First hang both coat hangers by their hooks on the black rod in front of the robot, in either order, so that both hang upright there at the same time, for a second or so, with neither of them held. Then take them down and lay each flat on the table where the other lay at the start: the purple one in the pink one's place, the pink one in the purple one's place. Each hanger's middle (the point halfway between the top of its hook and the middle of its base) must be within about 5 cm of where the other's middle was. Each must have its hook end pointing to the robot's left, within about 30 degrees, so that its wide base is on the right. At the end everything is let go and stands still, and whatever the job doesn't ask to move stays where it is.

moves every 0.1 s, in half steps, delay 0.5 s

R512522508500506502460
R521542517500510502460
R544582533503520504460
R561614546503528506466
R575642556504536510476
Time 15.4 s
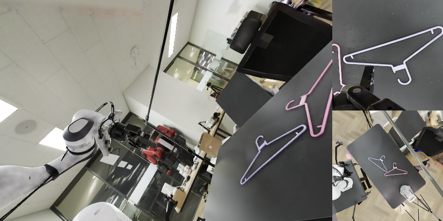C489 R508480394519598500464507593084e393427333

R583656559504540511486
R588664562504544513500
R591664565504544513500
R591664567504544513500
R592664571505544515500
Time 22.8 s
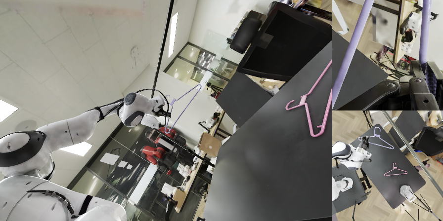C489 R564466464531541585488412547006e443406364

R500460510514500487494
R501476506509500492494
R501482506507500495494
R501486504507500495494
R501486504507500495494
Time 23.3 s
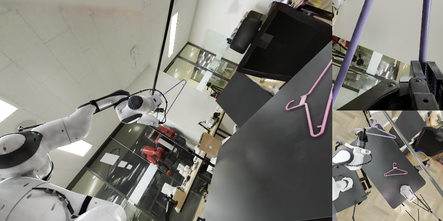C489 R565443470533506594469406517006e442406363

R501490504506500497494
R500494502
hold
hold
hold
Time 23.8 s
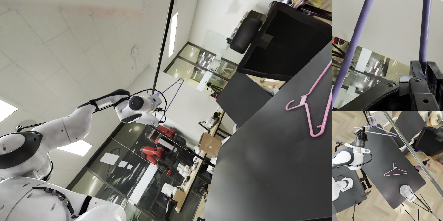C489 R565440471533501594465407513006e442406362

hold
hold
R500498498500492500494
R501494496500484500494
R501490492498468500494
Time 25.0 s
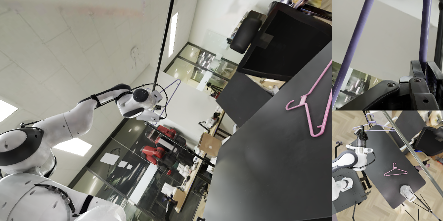C489 R564436470517497599461408504006e448406362

R522490498493454505494
R529494503491464506494
R536496510490476504494
R539498513490486504494
R540498517492490503494
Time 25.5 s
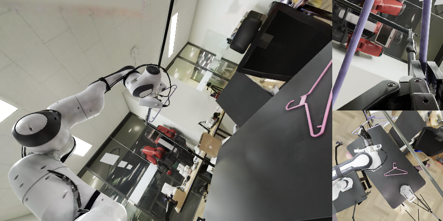C489 R563431467474497596462408487006e469410362

R538500520492494503494
R536500520492494503494
R538500520490496504494
R540500519490496504494
R542500519490496504494
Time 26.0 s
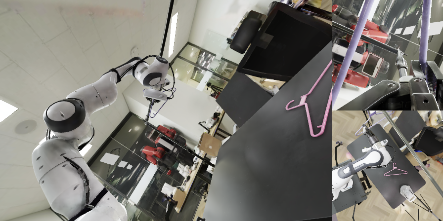C489 R569430468462497592464408482006e484417364

R542502521490498504494
R544502521492498503494
R533502516492500503494
R524500510490500504494
R513510506490500504494
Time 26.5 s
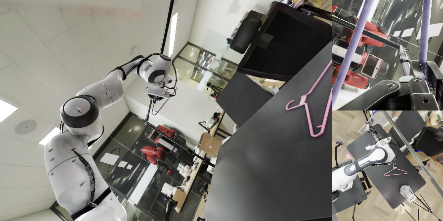C489 R576430471460497592464408482006e492422365

R507516505490500504494
R505524503490500504494
R503530504490500504494
R502532502492500501494
R500534502492502501494
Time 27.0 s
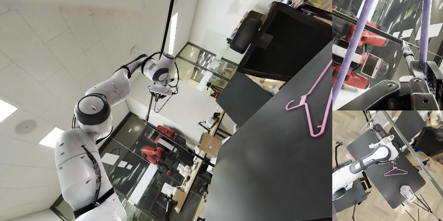C489 R581430473459497591465408481006e498427367

R498526500494502501494
R496518501494502499494
R496512501494502499494
R496508499494502499494
R496506499492502499494
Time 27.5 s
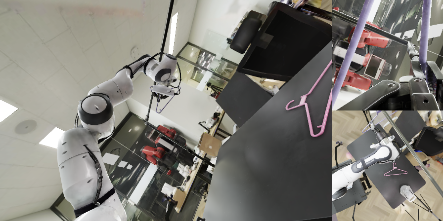C489 R582434473459497591466408482006e499429368

R496506499492502499494
R496504501494502501532
R496500501496502501532
R496500499496502501530
R497498496496502503521
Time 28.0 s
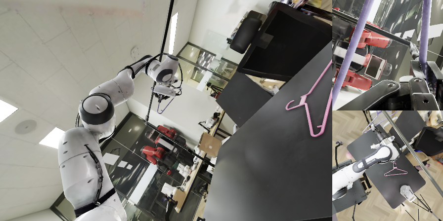C489 R582436473458497591466408482006e500429368

R497498494496500503511
R497498496
hold
hold
hold
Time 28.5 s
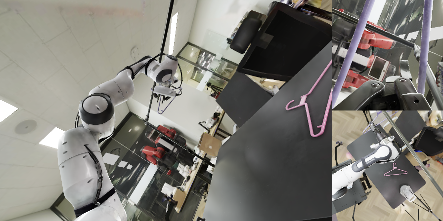C489 R582437474459500591465408484031e499429368

R510502478
R521500456
R536516417496502499500
R543530385491500497500
R539572375477502496500
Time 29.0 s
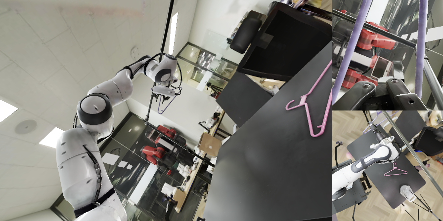C489 R582437473459501591466407485037e499428367

R534608378466504494500
R524634392458506493500
R513644402456506491500
R508644407454506490500
R510644407453508486500
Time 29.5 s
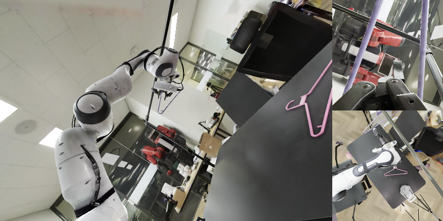C489 R587440462462505592465407490037e499428364

R514644406453510484500
R514646406453510484500
R514646406451510484500
R514648406451510486500
R514646406451508486500
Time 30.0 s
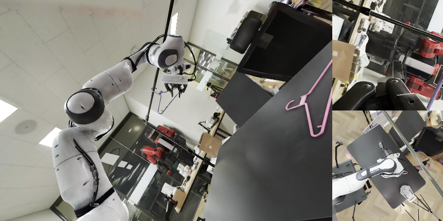C489 R593466440467532589463409519037e499428359

R514646406451508486500
R516646406451506486500
R516646408451506486500
R516646408451506486500
R518648407451508486500
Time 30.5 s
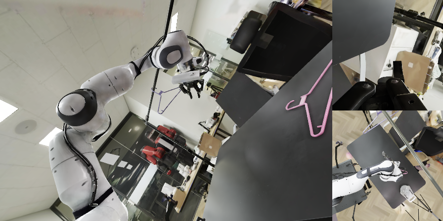C489 R597495420477561575461423550037e497425359

R522650407449508489500
R524654406450510491500
R528656406448510491500
R532658405448512491500
R533654409450510491500
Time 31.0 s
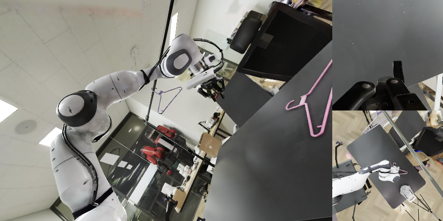C489 R600523401487584553460447575037e497425361

R533648413452510492500
R530624430458508493500
R530600442466506494500
R527562467477504496500
R524532484485502497500
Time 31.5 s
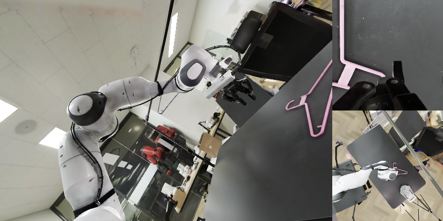C489 R602551381495597524464476590037e500429365

R524512496491500497500
R522504500493498497500
R522504500
R520504500
R517506503
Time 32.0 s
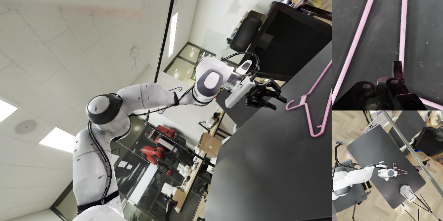C489 R604570369499600503468497595037e507438370

R513510502
R506510501
R504506499
hold
hold
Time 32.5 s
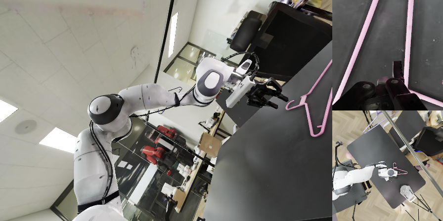C489 R606570368501600501468499595037e507438371

R496496499
R494496501
R494496501
R494496501
R494496501
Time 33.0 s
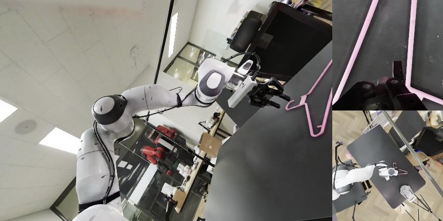C489 R607572368501600499467501594037e508440372

R494496501
R494496501
R496496501
R496496501
R496520501
R496546501
R498586500
R502620500502502500500
R508622501
R516610501
R523582504503502493500
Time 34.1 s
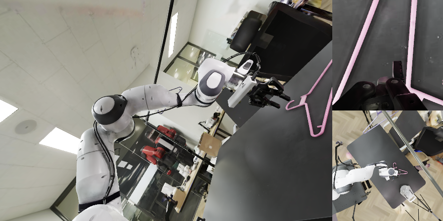C489 R607572368500600499467501595037e509442372

R526560508503502493500
R526538508505502493500
R524526508505502493500
R521520506505502493500
R519518505505502493500
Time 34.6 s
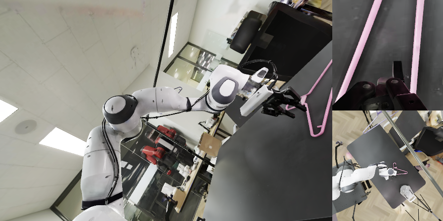C489 R604588367497600498467501595037e513448372

R517518505503502495500
R517518505503502495500
R515518505503500495462
R511514504502498498462
R506508501502498498465
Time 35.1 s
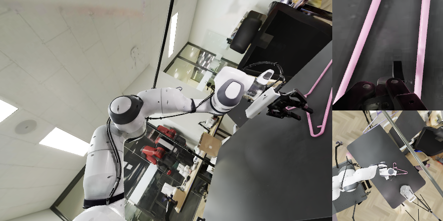C489 R605592368498600498467501595037e515452372

R504502499502498500475
R500494498500498500485
R498494500500498500493
R496494501500498500494
R496494501500498500494
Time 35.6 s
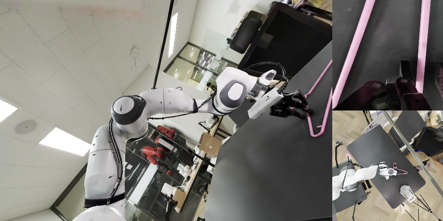C489 R607594368500600500469500595020e516454372

R496494501
R496494501
R496494501
R496494501
R496494499
R496494499
R496496499
R496472499
R496448499
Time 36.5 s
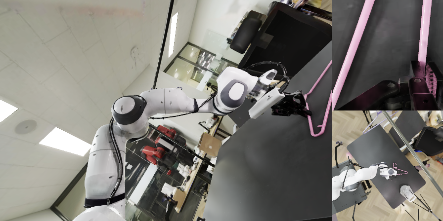C489 R607594368500600500468500595006e516454372

R492404503502500502494
R487366504
R473334517511496506494
R462318529518494509493
R449316547528490511493
R440322563539490513493
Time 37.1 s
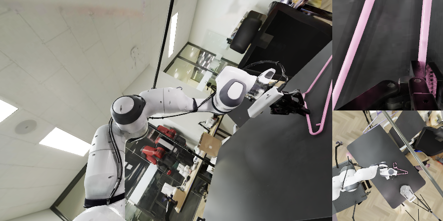C489 R608592369502600501468500595006e515452371

R438332576545488514493
R439338580547488514494
R441342581549486514494
R443344583549486514493
R445344583549486514493
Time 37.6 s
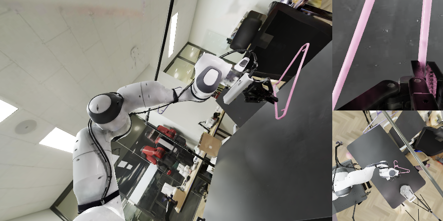C489 R608563375500599511465490593006e506437368

R451342582549488512494
R456340583549488512493
R460340582549486512494
R459340580549486514494
R461342580549486514493
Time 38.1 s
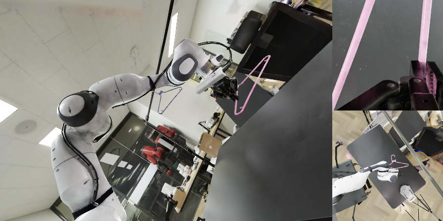C489 R599529392491589544459456580006e495424360

R463344580549486514493
R465344577549486512494
R465344577549486512493
R464342575547486512494
R462342576547486512494
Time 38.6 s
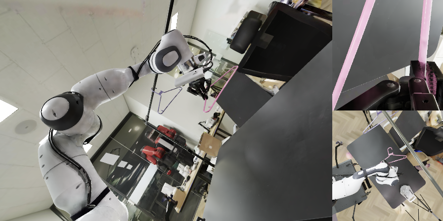C489 R593502407483572567457433561006e489420357

R462342576547486514494
R462342576547486516494
R462342574546484516493
R465348569544484517494
R467354565542484517494
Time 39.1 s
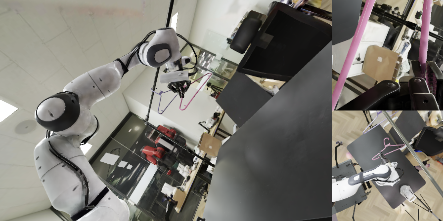C489 R586469425473543586457415529006e488418356

R474382551533486516494
R480406538527488514494
R491446518514492512494
R497472505508492511494
R501490496502494510494
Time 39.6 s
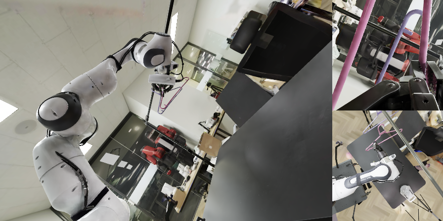C489 R579439441464513592460409497006e487418356

R501494494500494510494
R503496493500494510494
R501496494500494510494
R503498493499494508494
R503500495
